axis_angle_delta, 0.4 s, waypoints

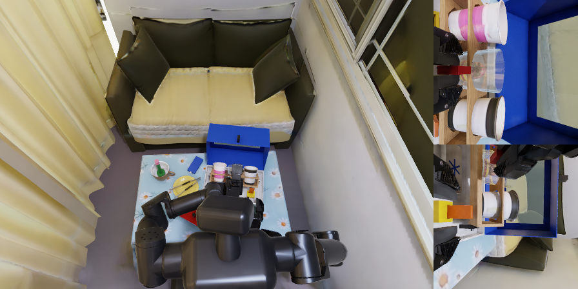R 352 -172 92, 96 -16 -25, -16 -99 1, 37. L 446 -82 135, 65 -10 -76, -15 -99 0, 12. Camera -143 45 1392, 54 -3 -84, -5 -100 1

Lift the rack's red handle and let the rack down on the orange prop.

right position: 0.0 0.0 0.0; gripper: 3.8
left position: -1.1 0.2 -0.9; rotation: -0.13 -0.99 -0.05 4.0; gripper: 0.0
